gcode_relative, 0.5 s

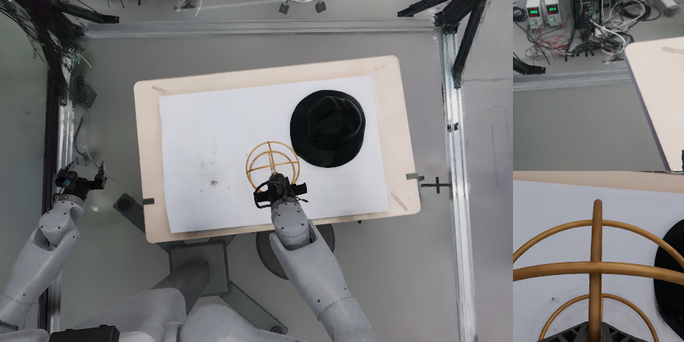R 343 -373 302, 63 4 -77, 7 -100 1, 5. L 454 205 175, 80 -11 -59, -15 -99 -3, 83. Camera 257 -310 1391, 9 -1 -100, -11 -99 0

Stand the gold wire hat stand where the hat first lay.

T1 G91 G1 X67.4 Y110.8 Z-1.9 A-0.1 B0.3 C-3.6 S0.0
